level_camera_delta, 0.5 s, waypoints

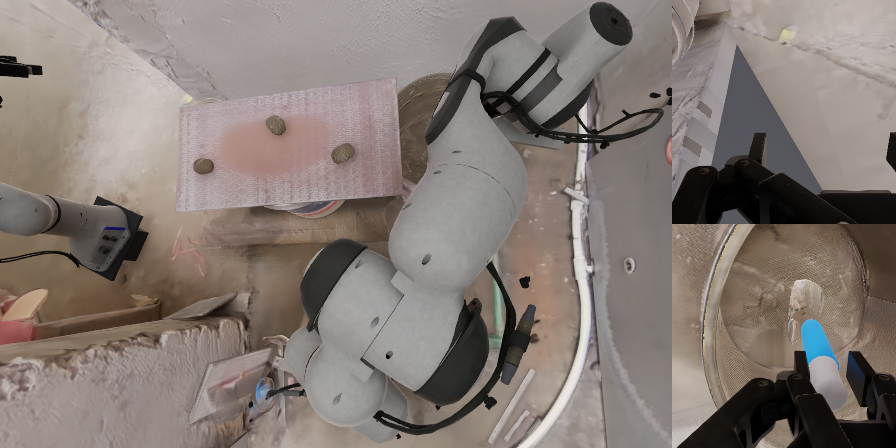R 165 809 346, -31 95 4, -94 -31 12, 35. L -914 652 532, 19 88 44, -92 1 39, 89. Camera 1168, -20 97 16, 98 20 0

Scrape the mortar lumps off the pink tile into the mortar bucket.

R494508499500501500465
